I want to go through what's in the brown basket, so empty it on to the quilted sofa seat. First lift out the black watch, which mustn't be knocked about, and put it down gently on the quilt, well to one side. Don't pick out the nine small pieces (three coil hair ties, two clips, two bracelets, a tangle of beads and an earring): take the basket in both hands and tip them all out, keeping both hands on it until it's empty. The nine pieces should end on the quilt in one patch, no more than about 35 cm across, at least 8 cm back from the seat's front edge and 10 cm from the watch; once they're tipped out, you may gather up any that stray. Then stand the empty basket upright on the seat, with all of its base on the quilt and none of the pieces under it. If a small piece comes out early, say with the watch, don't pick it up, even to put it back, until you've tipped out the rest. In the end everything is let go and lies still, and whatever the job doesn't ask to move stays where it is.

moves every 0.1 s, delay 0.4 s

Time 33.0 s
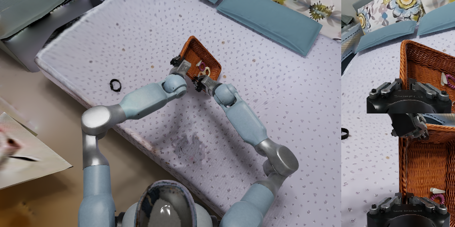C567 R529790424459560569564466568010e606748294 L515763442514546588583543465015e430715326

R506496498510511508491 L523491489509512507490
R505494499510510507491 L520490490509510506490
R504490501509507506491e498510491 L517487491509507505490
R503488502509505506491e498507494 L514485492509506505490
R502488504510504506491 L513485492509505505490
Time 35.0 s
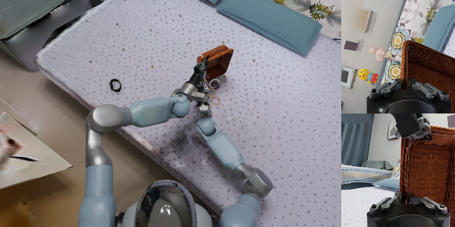C567 R536782430490483598599488508011e589779279 L547749427548500588526596486014e437709327

R505479500510502504490 L505484486511501504490e497503500
R505477499511502504490 L505483486511501504490e496503500
R504479499509501502490 L503484488508501503490
R505480499507501502490 L502484490507500502490
R504485501504501501490 L501488495504500501490
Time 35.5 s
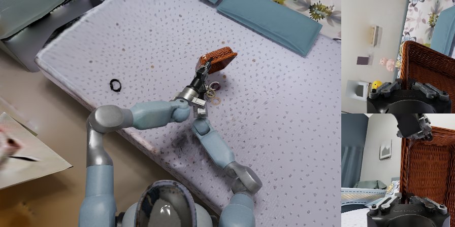C567 R536776430496466594600496502011e581782281 L549745422551489585518598501014e437709327

R503492503 L499494499
R503495503 L498496501
R503495503 L498496501
R503495503 L498496501
R503495503 L498496501
